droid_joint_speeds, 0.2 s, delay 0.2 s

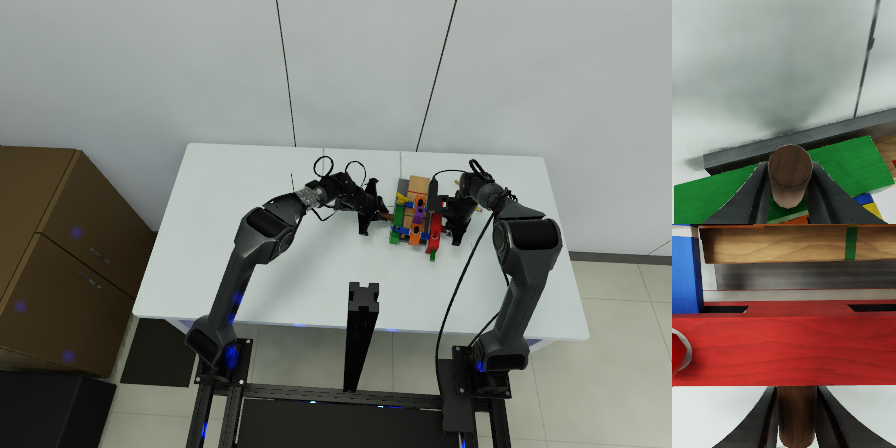R joints 5 112 -72 1 52 -76, 366 -275 45, 0 0 -100, 99 -17 0, 20. L joints -33 136 -103 -43 41 -81, 405 -82 47, 9 -63 -77, 95 -17 26, 21. Camera -179 21 1016, 49 3 -87, 4 -100 -1

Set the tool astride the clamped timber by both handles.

[0.08, -0.09, 0.13, 0.01, -0.04, -0.02, 1.00, 0.02, 0.09, -0.23, 0.03, 0.06, -0.14, 1.00]
